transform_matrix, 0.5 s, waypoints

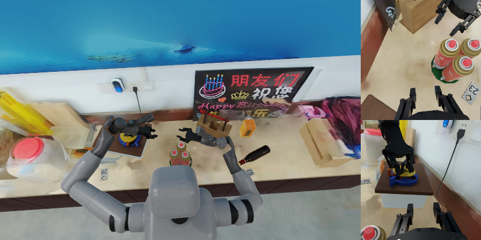R 464 -18 272, 37 93 -7, 91 -35 21, 36. L 473 135 271, 21 -65 -73, -94 -35 4, 35. Camera -85 -13 1249, 55 -1 -83, -5 -100 -2
right matrix: -0.166 0.914 0.370 0.464 0.140 -0.349 0.927 -0.018 0.976 0.206 -0.070 0.272; gripper: 0.036
left matrix: 0.281 -0.937 0.209 0.473 -0.679 -0.348 -0.647 0.135 0.679 0.039 -0.733 0.271; gripper: 0.035

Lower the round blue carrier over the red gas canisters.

right matrix: 0.274 0.921 0.277 0.460 0.412 -0.373 0.832 0.046 0.869 -0.114 -0.481 0.253
left matrix: 0.488 -0.757 0.434 0.537 -0.546 -0.653 -0.525 0.267 0.681 0.020 -0.732 0.284; gripper: 0.036
